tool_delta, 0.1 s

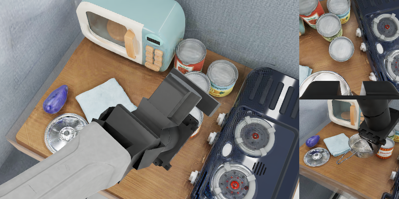R 25 672 200, 34 88 34, 73 -1 -69, 6. Camera 769, 0 91 41, 100 0 0

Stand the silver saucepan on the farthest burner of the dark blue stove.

R499497495502499500494
